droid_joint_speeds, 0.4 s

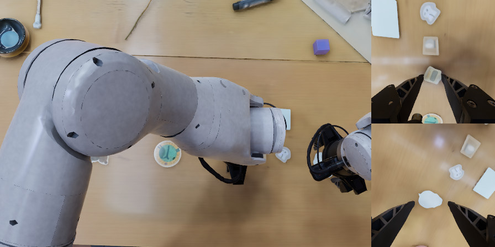R joints -139 66 77 -124 37 1 4, 250 -315 38, 0 0 -100, 90 43 0, 74. L joints 163 108 -131 -91 -115 39 -1, 271 -100 21, -3 0 -100, -100 -1 3, 39. Camera 149 0 858, 23 0 -97, 0 -100 0

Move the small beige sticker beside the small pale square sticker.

[-0.01, 0.00, 0.00, 0.01, 0.00, -0.01, 0.00, 0.10, 0.04, 0.01, 0.02, 0.03, 0.01, -0.01, 0.00, 0.66]
